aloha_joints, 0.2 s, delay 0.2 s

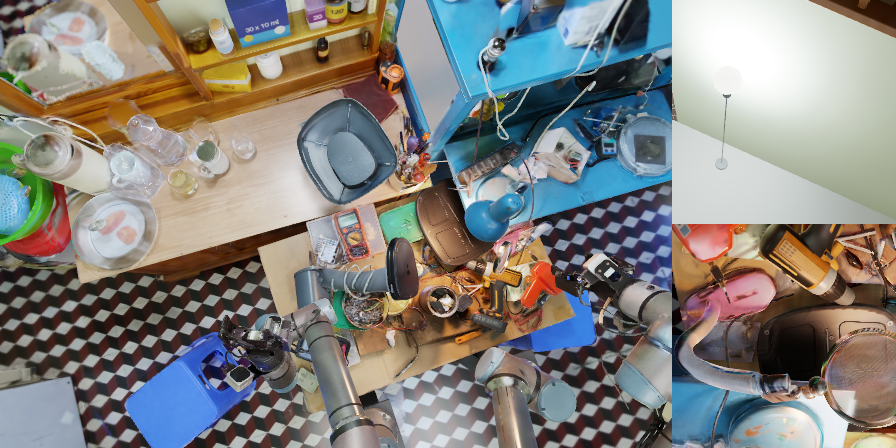R joints 45 -126 110 -94 -70 -42, 379 -323 349, 48 1 -88, -1 100 1, 87. L joints 96 -68 112 -280 -95 -27, 494 422 493, 57 -3 82, 34 92 -19, 88. Camera 516 227 1229, 14 -5 -99, -31 -95 0
[1.678, -1.181, 1.959, -4.882, -1.666, -0.470, 1.00, 0.780, -2.191, 1.916, -1.641, -1.214, -0.732, 0.99]

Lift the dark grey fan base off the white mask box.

[1.688, -0.993, 1.644, -5.087, -1.664, -0.463, 1.00, 0.780, -2.191, 1.916, -1.641, -1.214, -0.732, 0.99]
